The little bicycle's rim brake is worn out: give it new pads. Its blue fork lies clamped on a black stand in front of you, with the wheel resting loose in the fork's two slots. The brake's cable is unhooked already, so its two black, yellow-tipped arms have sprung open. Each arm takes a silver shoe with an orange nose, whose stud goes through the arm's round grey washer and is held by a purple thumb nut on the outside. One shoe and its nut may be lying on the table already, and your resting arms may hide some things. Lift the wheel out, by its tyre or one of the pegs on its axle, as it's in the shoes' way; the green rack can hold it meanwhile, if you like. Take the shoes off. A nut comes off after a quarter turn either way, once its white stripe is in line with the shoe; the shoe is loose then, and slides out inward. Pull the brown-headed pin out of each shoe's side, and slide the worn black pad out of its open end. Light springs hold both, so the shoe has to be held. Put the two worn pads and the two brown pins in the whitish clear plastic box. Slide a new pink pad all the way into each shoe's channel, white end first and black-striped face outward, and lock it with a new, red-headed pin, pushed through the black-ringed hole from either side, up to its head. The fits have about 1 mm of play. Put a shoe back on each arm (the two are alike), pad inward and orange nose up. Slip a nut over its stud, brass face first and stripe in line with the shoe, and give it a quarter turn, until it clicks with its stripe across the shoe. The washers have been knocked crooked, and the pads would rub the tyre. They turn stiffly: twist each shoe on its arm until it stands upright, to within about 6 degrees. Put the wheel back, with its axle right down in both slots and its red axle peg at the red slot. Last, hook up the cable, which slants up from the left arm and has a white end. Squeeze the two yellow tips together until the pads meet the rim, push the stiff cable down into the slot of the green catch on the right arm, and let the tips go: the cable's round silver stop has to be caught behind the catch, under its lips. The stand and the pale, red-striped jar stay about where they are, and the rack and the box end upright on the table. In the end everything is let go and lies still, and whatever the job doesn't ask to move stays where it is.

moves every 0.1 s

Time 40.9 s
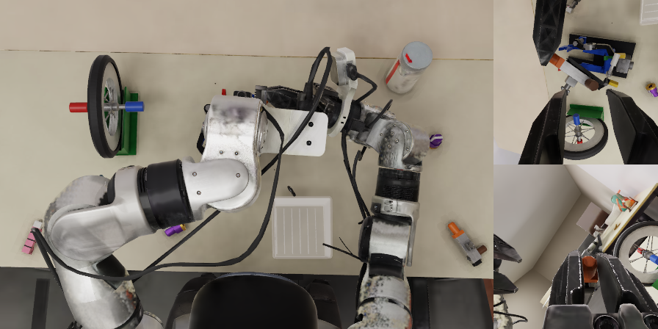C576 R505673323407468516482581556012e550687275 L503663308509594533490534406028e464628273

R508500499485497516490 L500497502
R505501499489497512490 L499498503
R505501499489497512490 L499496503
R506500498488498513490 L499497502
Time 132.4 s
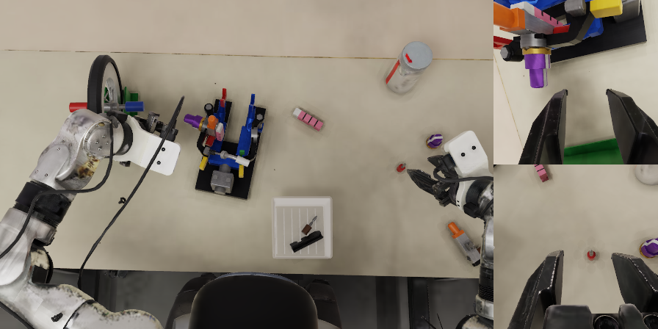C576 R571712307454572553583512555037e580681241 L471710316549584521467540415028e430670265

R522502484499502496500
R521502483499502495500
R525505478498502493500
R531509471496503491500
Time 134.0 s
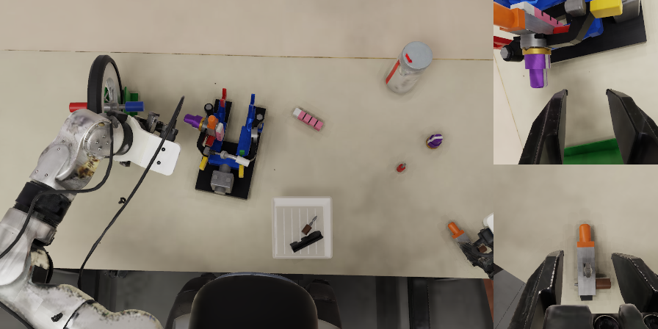C576 R592720281472584546585500552037e580677221 L471710316549584521467540415028e430670265

R510504489498502497500
R509503489498501497500
R509503490498501497500
R508503491498501498500
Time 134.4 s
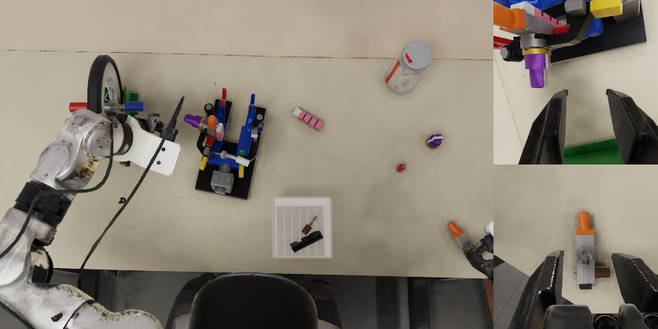C576 R593721278474585545585499552037e580677219 L471710316549584521467540415028e430670265

R506502493
R505501495
R505501495
R505502495
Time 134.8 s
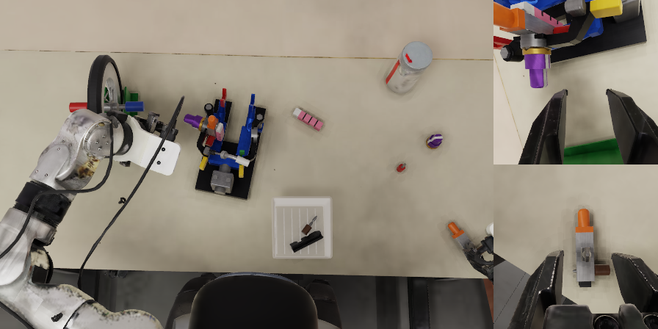C576 R594721278474585545585499552037e580677219 L471710316549584521467540415028e430670265

R504501495
R504501496
R502500498
hold
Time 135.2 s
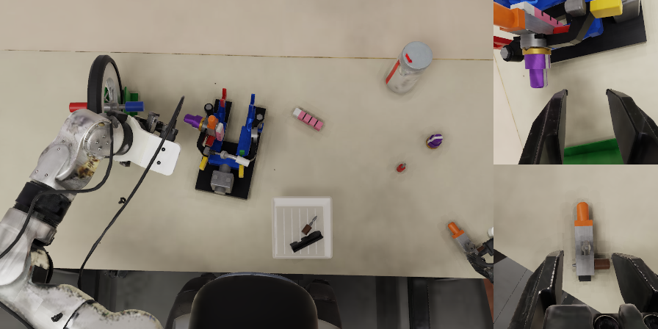C576 R594722277475586544586499551037e580677219 L471710316549584521467540415028e430670265

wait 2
R498508503499499499500 L506487494497501493500
R495516507 L512474488495502485500
R495515507 L511476489496502486500
R495516505498499500500 L515475487496503486500
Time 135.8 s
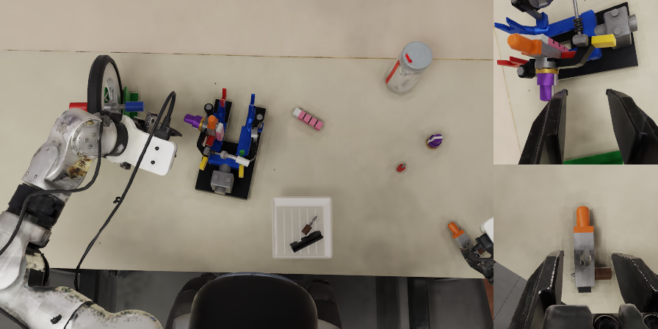C576 R593725279475587543585498552037e580679221 L474704313561578515470540413028e429669264

R495517505 L518472484494504485500
R495515504499499500500 L515476486495503487500
R495512502 L518478485494503487500
R496508502 L522478482493503486500
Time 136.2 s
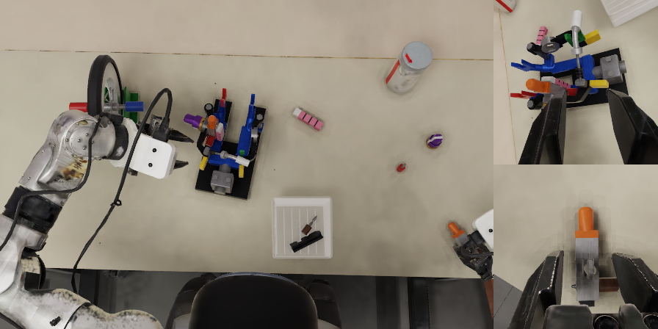C576 R592729280475587542585499553037e580680222 L480696308573568507473539412028e428668263

R496506503 L521479482493503487500
R497505502 L522480480493504488500
R498503501 L524480478492505488500
R498502501 L524482478492505488500
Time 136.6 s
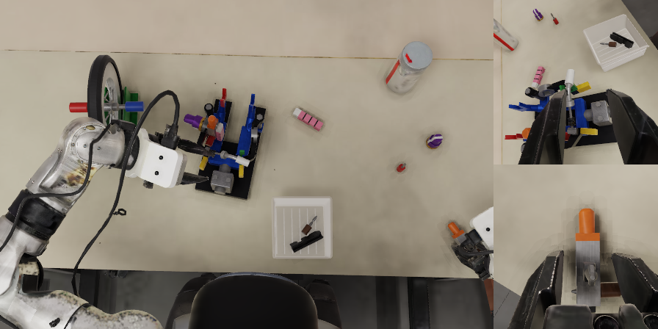C576 R592730281475587542585499553037e579681223 L489689300583556497473535410028e428667262

R498502501 L526485477492505489500
R498502501 L529487476492505489500
R498501500 L532488474491506489500
L521492482494504493500
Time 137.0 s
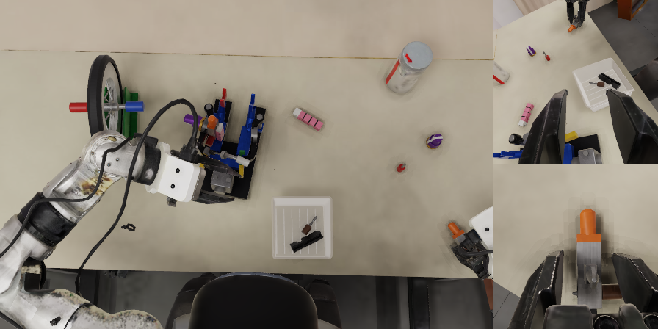C576 R592730281475587542585499553037e579681223 L498684292589544487471530409028e428669263

R499500500500499500462 L521495483494504494500
R499500500500500500462 L526496480494504494500
R500501500500500500478 L532496475493506492500
R500500500500500500483 L522499482494504495500e507512508
